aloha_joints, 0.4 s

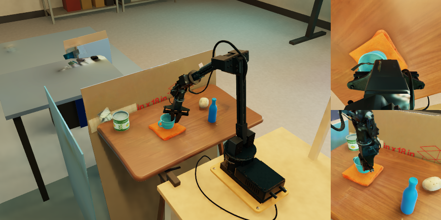R joints 6 10 31 11 43 29, 294 52 47, 10 14 -99, -51 -84 -17, 5. Camera -459 573 735, 69 -44 -58, -54 -84 0
[0.099, 0.176, 0.534, 0.187, 0.754, 0.513, 0.10]

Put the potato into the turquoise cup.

[0.108, 0.169, 0.540, 0.186, 0.756, 0.518, 0.47]
